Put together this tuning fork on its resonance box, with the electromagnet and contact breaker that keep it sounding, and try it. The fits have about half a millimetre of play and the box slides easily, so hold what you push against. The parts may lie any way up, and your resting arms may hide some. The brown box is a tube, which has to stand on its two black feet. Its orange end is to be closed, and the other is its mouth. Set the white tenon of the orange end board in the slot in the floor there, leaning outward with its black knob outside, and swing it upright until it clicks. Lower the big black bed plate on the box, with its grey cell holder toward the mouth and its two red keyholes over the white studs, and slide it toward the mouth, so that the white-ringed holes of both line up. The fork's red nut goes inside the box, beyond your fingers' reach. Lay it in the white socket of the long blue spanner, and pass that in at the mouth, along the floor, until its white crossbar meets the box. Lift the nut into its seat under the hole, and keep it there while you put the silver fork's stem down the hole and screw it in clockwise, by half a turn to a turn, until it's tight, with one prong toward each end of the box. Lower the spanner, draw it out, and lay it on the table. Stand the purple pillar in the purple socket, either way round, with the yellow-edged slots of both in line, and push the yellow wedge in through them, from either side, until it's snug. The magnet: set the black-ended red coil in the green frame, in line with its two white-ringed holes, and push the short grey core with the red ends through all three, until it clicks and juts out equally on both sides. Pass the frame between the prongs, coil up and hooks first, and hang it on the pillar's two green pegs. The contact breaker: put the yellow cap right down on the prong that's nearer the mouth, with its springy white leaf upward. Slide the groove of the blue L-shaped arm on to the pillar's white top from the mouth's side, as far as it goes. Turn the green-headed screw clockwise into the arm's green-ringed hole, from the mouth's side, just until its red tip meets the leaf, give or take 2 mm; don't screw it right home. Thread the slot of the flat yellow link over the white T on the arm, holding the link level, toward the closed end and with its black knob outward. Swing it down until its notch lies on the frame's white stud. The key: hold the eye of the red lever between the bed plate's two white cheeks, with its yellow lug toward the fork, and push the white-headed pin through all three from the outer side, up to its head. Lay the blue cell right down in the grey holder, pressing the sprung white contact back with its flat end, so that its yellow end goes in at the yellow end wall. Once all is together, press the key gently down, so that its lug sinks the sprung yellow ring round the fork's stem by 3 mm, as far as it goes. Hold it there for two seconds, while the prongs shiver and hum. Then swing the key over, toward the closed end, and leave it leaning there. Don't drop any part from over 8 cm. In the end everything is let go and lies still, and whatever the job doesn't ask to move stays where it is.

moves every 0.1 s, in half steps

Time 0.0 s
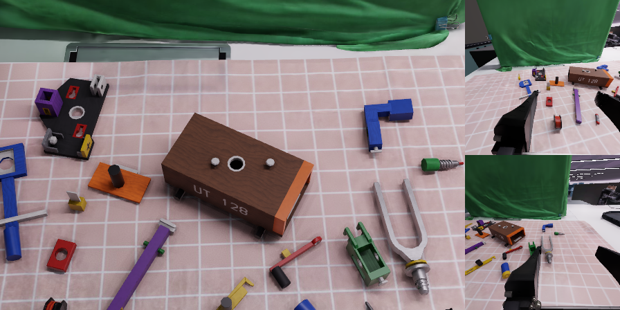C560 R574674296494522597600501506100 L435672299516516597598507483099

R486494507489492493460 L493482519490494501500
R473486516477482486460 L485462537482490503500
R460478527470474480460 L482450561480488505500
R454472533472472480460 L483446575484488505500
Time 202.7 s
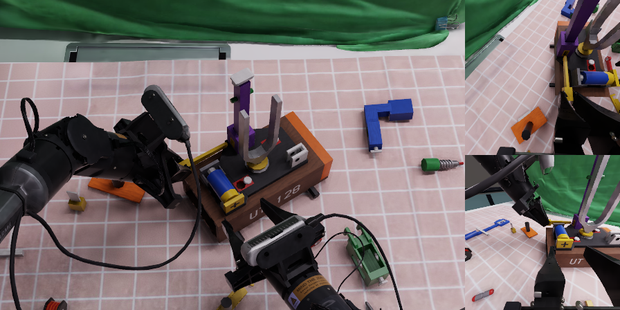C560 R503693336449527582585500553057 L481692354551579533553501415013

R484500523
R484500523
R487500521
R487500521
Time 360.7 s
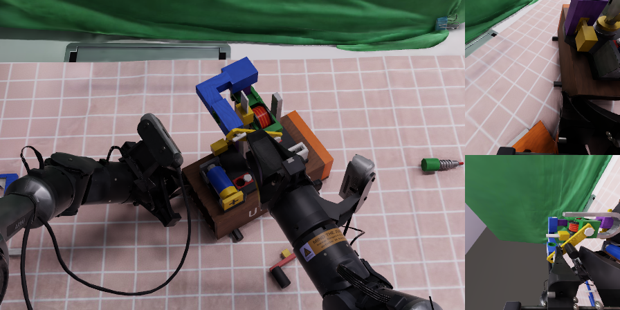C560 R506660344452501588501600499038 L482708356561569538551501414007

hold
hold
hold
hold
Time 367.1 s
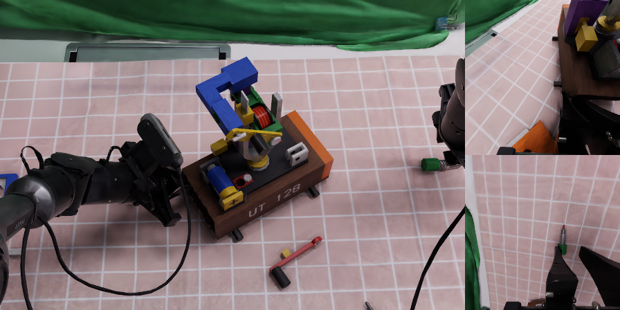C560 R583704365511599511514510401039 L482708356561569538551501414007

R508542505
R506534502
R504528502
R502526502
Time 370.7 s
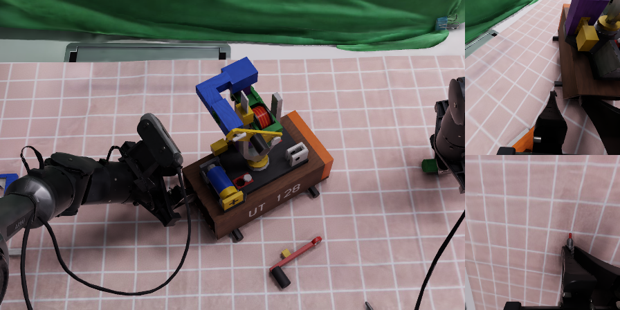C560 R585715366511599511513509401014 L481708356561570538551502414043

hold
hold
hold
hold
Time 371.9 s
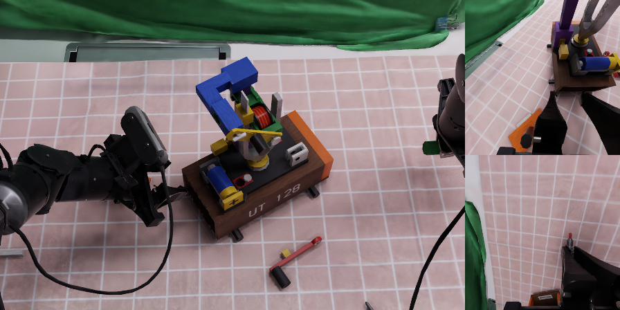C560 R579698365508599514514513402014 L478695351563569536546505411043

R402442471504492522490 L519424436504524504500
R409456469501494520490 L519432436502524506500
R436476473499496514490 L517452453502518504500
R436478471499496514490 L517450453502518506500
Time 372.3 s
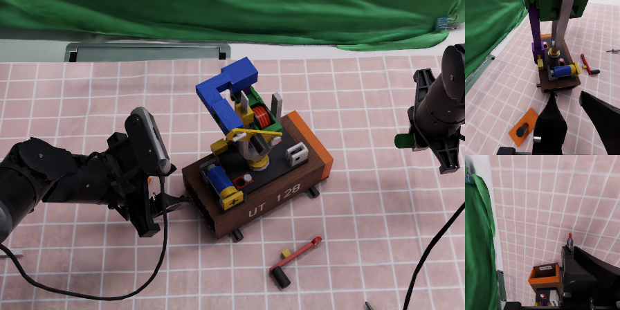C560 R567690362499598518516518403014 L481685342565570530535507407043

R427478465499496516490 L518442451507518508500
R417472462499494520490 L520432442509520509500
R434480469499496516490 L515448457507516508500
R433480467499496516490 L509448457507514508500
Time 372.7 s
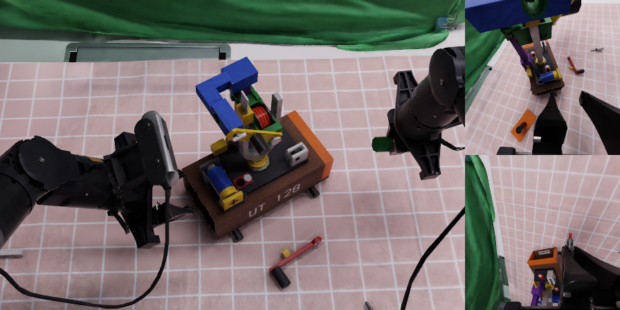C560 R557685358491598519517520403014 L484676335564572525525512404043

R429480463499496516490 L506444451507514510500
R419474458499494520490 L508432441509516511500
R434480469499496516490 L507448455509512509500
R433480467501496518490 L499450454509510509500
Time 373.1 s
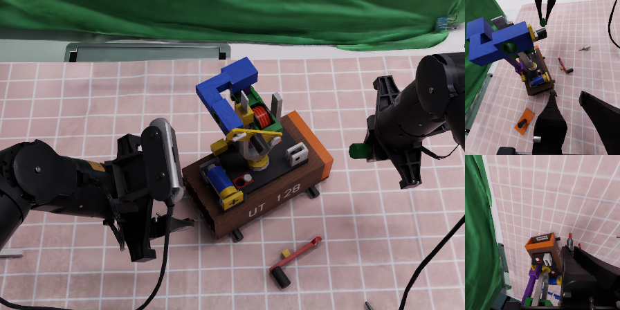C560 R547681353483597519518521404014 L485668327562575523516517403043

R427480463501496520490 L492446450511508511500
R419476458502496522490 L490434443513508513500
R434482469501496518490 L491448457511506511500
R433482467501496518490 L481452457513502511500
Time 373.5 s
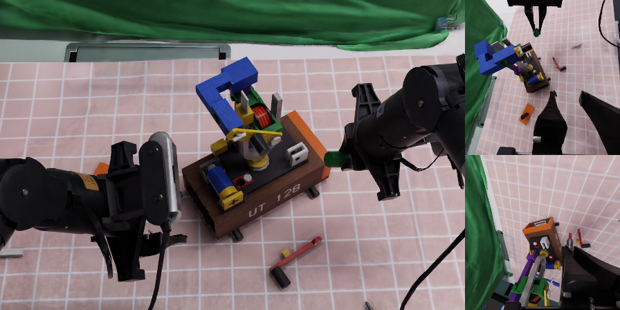C560 R537677347475595519518524405014 L484659319558578525510523403043

R429480461501496520490 L471452454515498515500
R421474456502496524490 L464442446519496517500
R437480466501496518490 L473456462515496511500
R437482464501498520490 L485476481508496505500
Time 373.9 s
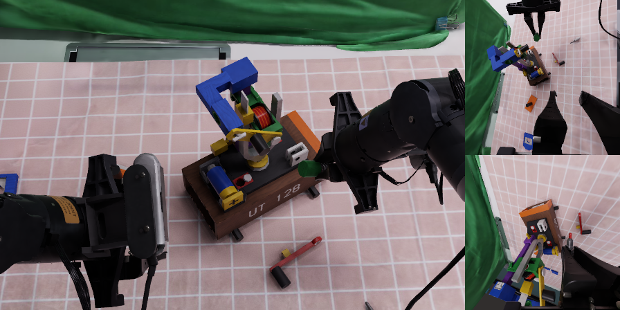C560 R528674342466592520518527405014 L479651312551580532508532406043

R431480461502498522490 L496492494
R420476454502498524490 L500496498
R437482464501498520490 L500494498
R437482462501498520490 L500494498
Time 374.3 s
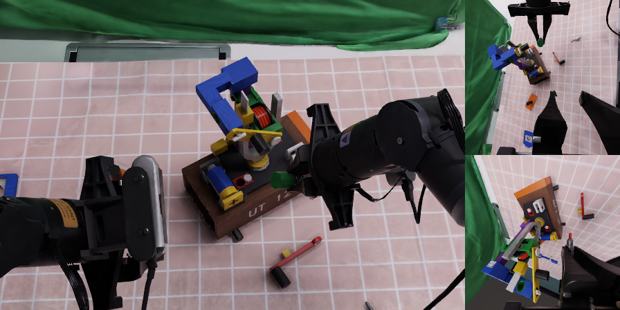C560 R518670336457588521516530406014 L479651312550580533509533406043

R433482459500496524490 L500494500
R422478452500496526490
R439482462500498522490
R437484462500498522490
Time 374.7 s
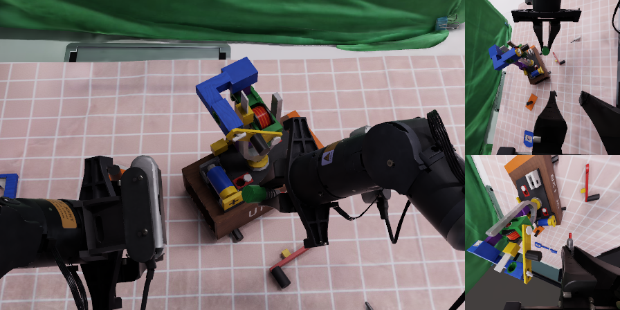C560 R509667330447582520515533407014 L479651311550580533509533406043

R429484459500498524490
R425484457500500526490
R437486464500500522490
R448496470499500520490
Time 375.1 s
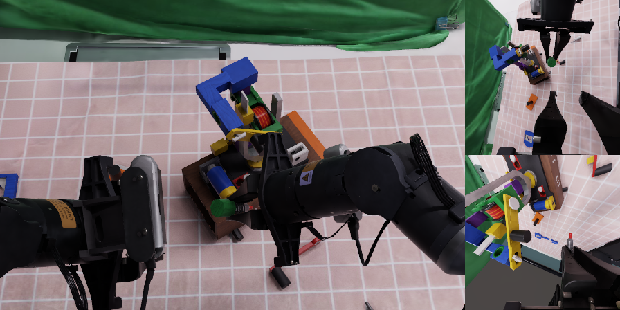C560 R499665324438576520512535407014 L479651311550580533509533406043

R452502473499500516490
R456504475499500514490
R460504479499500512490
R467504482499500512490
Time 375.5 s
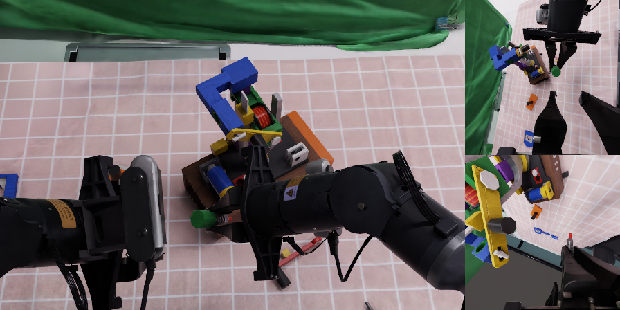C560 R493666321434572520510535407014 L479651311550580533509533406043

R473504484499500510490
R475504486499500508490
R477504486499498508490
R477504486499498508490
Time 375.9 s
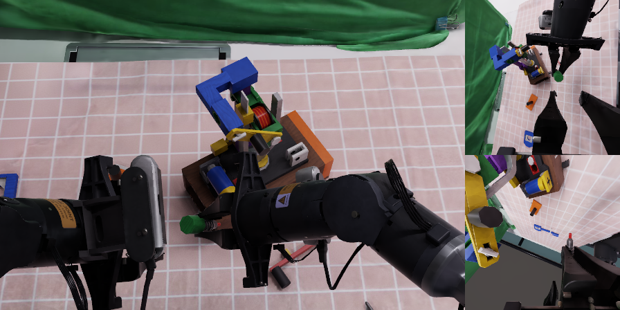C560 R490666319431570520509535407014 L479651311550580533509533406043

R479506486499500508490
R483506489
R487506493
R492504495
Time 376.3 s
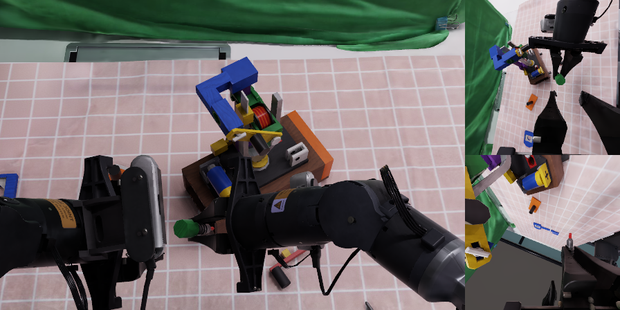C560 R488666318430568520508535407014 L479651311550580533509533406043

R494504494
R494504494
R494504494
R494502496
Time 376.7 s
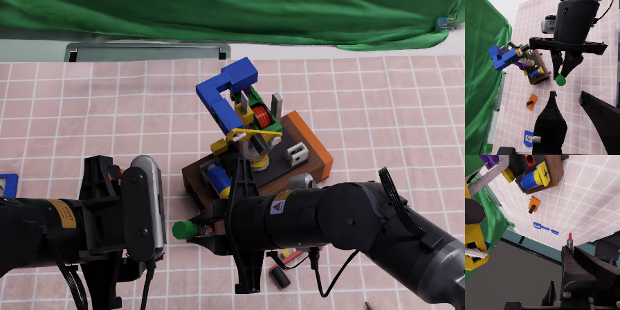C560 R488667318429568520507535407014 L479651311550580533509533406043

R496502498
hold
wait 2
L508510503
L515518509
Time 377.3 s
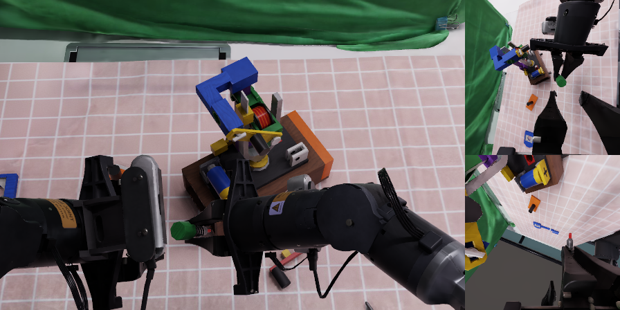C560 R488666318429567520507535407014 L479650312551579534509534406043

L519526513498498500500
L521536514494498502500
L515534511494498502500
L511532509494498502500
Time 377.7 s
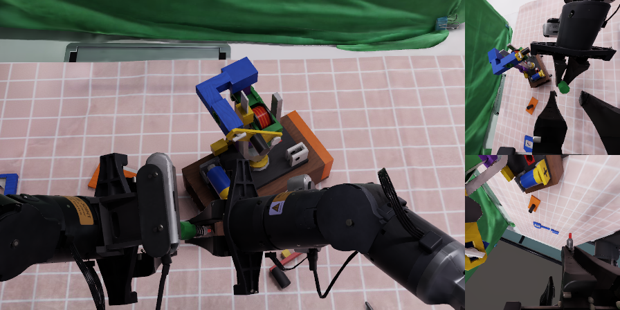C560 R488666318429567520507535407014 L482653313551579533509534406043

L509532507
L506528506
L506528506
L508528505
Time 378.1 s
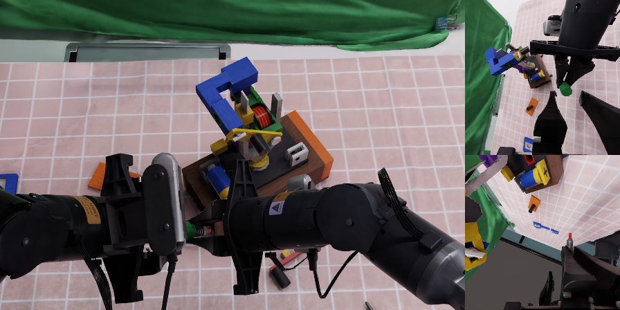C560 R488667318429567520507535407014 L483655314551579533509533406043

L508528505
L508528505
L508530505
L508530503
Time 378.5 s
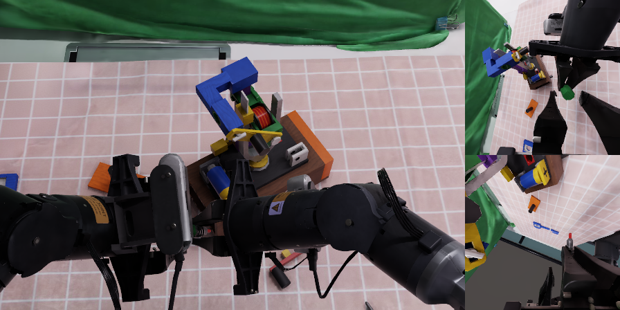C560 R488667318429567520507535407014 L484657315551579533509533406043

L506524502
L502520502
L500518500
L500516500
L500516500
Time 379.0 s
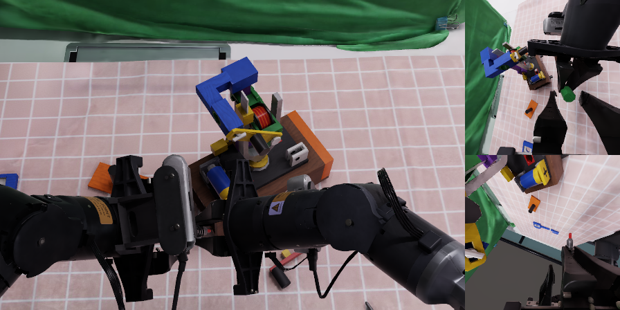C560 R488667318429567520507535407014 L485658316551579533509533406043

L500516500
L500514500
L500510500
L500504500
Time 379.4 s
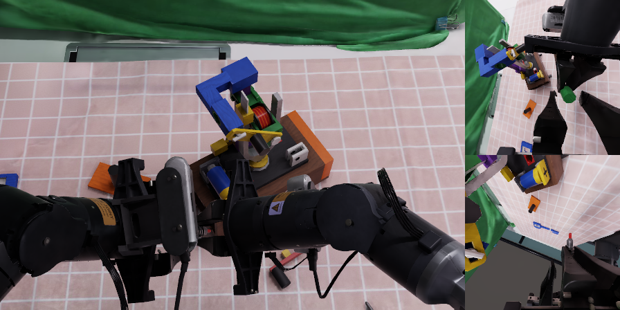C560 R488667318429567520507535407014 L485660316550580532509532406043

hold
hold
hold
L500500500500500500460
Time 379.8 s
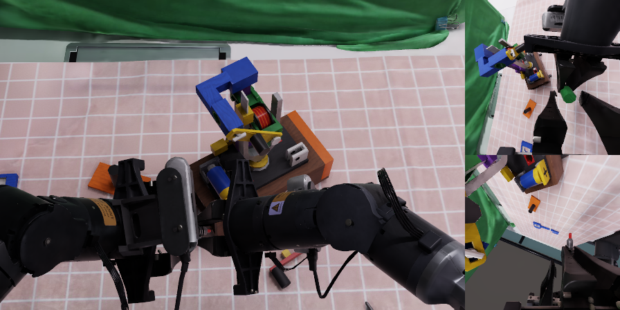C560 R488667318429567520507535407014 L485660316550580532509532406036

L500500500502500500460
L500500500502500500472
L500500500500500500481
L500498500500500500481
L500498500500500500481
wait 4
R500498500500500500540
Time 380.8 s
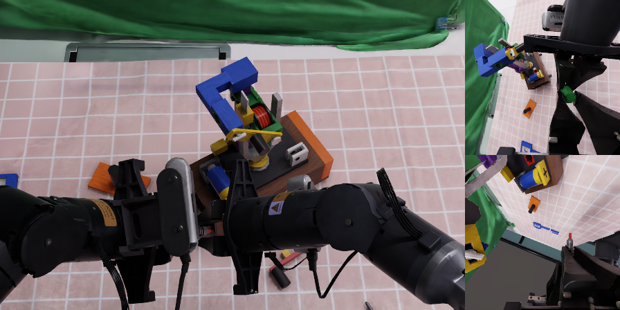C560 R488667318429567520507535407018 L485660316550580532510532406020

R500498498500500500540
R500498500500500500535
R500498500500500500515
hold
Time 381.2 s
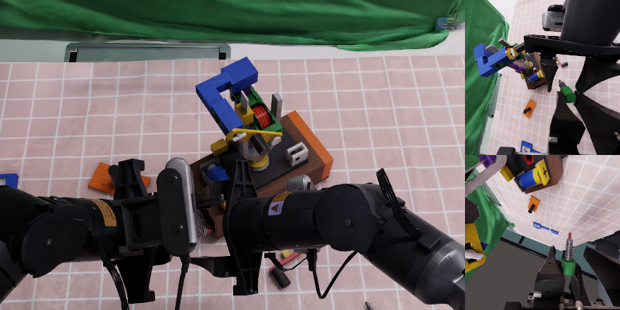C560 R487667318429567520507535407057 L485660316550580532510532406020

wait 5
R512490497
R524482496
R535470491
R545462489
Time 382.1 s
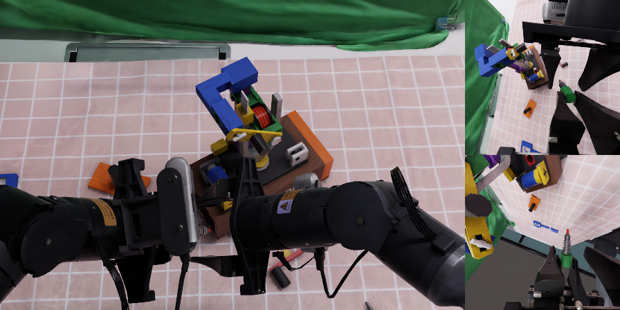C560 R490663317428567520507535407057 L485660316550580532510532406020

R558458492512496495500 L489482513502486498490
R566456497523492490500 L480462526502470496490
R563480507535490487500 L471464536503460492490
R553504514541488485500 L467472541505454490490
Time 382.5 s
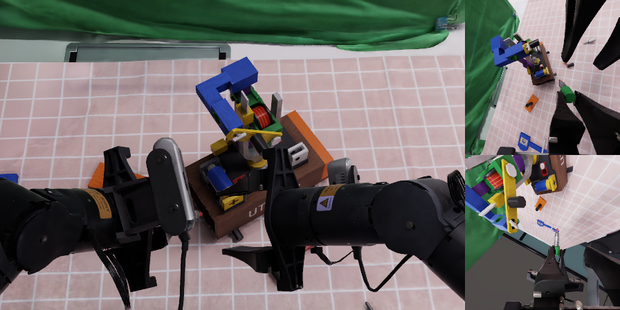C560 R499657316430566525513547412057 L482656319546580539524531408020

R541528519543488483500 L465484543507454485490
R534534526545490483500 L465486549511452483490
R530538530547490483500 L463490549513454481490
R526538530547488481500 L462492551513454479490
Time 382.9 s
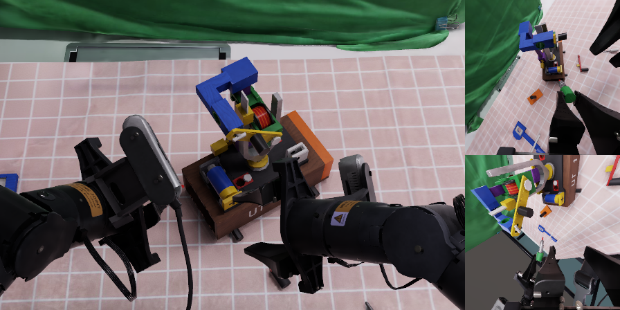C560 R504663319434566535524563426057 L477655326540575553549532419020

R524538528547488479500 L461492549514456477490
R522536524545488479500 L463490549516458475490
R520534523542488477500 L465486547518460473490
R517532519540486475500 L465484547518462471490
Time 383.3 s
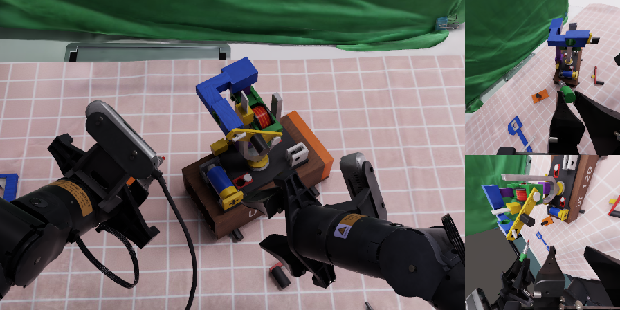C560 R507669323439565545538574445057 L472655333534566567571528435020

R515532517540486475500 L469480544520464468490
R515534517540484471500 L471478542522466466490
R515536517538484469500 L475476540521470462490
R513536517536484469500 L477474536521474460490
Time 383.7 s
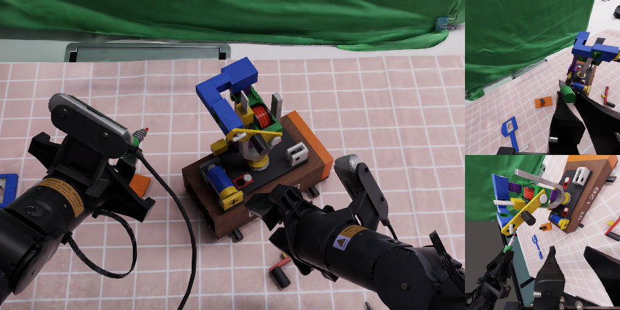C560 R509673325443562553552578465057 L467653340531554578586519453020

R513536515536484467500 L482472531521480458490
R511536513536482465500 L486470527521484456490
R509534513534482465500 L492470523521488454490
R509532513533482463500 L495470518519492453490
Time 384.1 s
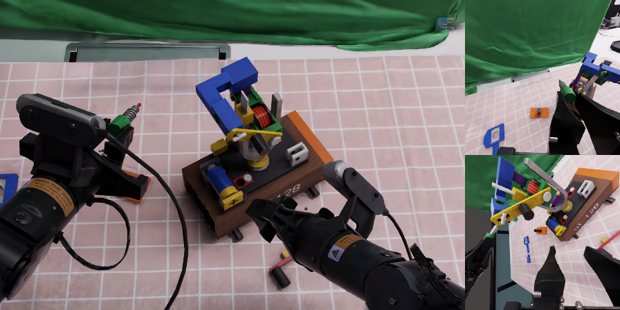C560 R511678327448561559567572484057 L465651345533539586593502463020

R507528512533482463500 L501472512516496451490
R505526512533482463500 L505472508512500449490
R503524512531482464500 L510478503508508449490
R501524512529482464500 L516484497504514452490
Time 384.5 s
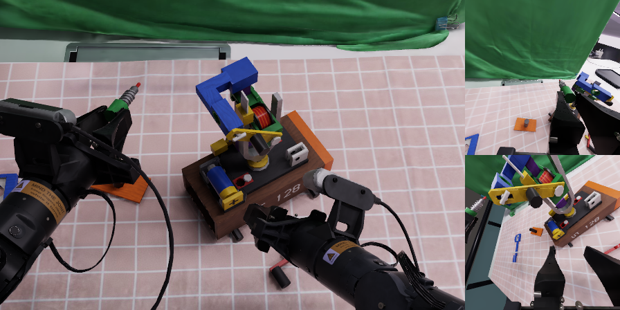C560 R510681329451559564580560505057 L465647347539523589591478465020

R501524510529482464500 L521494490499518454490
R499522510531482464500 L523496488495518454490
R497522508529480464500 L525500484491520455490
R495520508529480464500 L525502482489522457490
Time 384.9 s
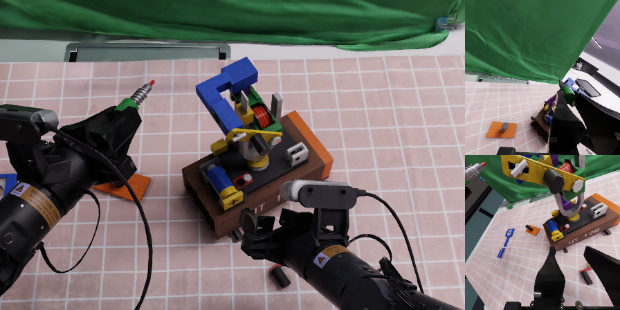C560 R509683330454557568587543523057 L468646346551514585579454459020

R491518509529480464500 L525506480487524459490
R489516509531478464500 L524508478483526459490
R487516511531478464500 L522510476481526461490
R485514511531478464500 L522512474479528461490
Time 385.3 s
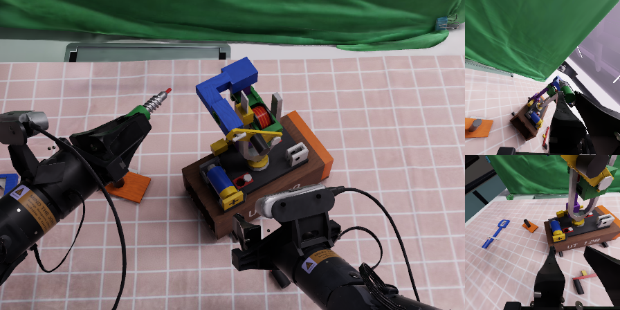C560 R507685331456555571589522539057 L472647344564508577561434456020

R483516511533478463500 L520514474475528464490
R483518513534478465500 L520516474475528466490
R489510511524484476500 L520518476474526468490
R495504508515492487500 L523518480474526468490
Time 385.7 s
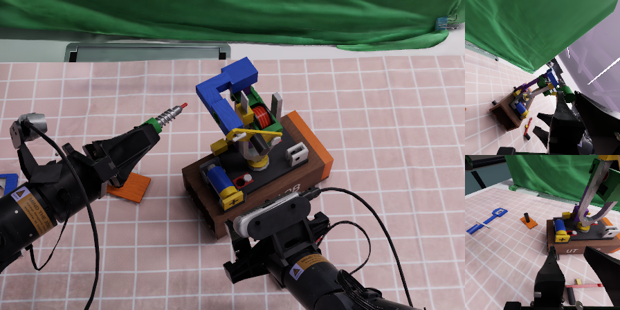C560 R504688332456552573586502550057 L475649341575505566541417461020

R498500504508496493500 L515512485480518477490
R500500504506498496500 L513508489489514485490
L514504495493510490490
L514506497495508490490
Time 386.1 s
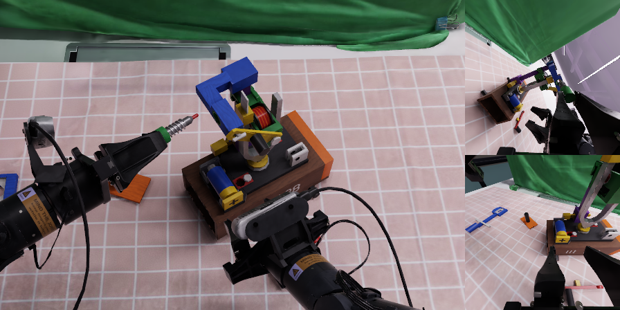C560 R504688333456552574586500551057 L477652340579504561531411467020

L514506497495508490490
L516504497495508490490
L516502497495508490490
L512498497499506492490
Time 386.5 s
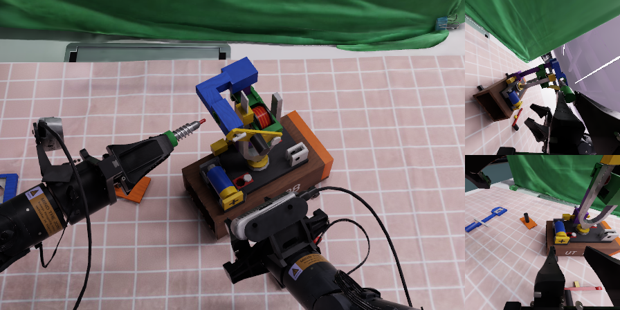C560 R504688333456551574586499551057 L479655341581505559527409470020

L508492497502504494490
L504490498504502496490
L502490496
L502490496
